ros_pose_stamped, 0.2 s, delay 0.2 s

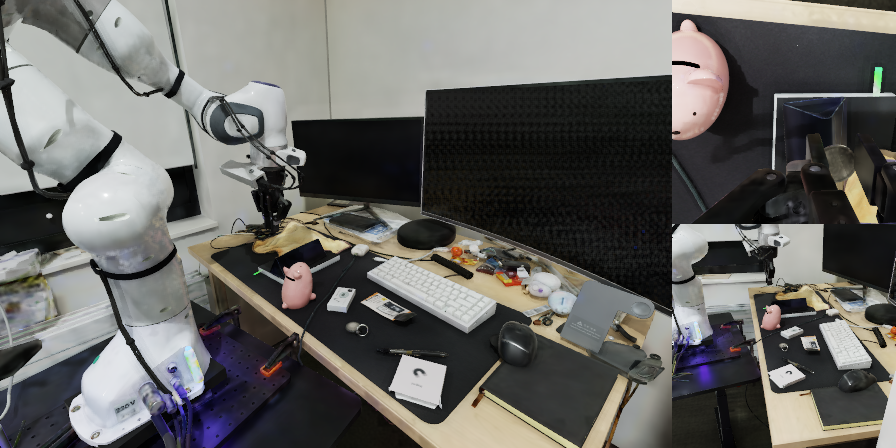R 349 76 182, 1 13 -99, 12 98 13, 22. Camera -214 -557 488, 75 56 -35, 59 -81 -4
pose: {position: {x: 0.3485, y: 0.0762, z: 0.1819}, orientation: {x: 0.062, y: 0.996, z: 0.065, w: 0.003}}
gripper: {position: 0.0223}

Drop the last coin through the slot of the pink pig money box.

pose: {position: {x: 0.3035, y: -0.0079, z: 0.1527}, orientation: {x: 0.091, y: 0.996, z: 0.003, w: 0.003}}
gripper: {position: 0.0125}
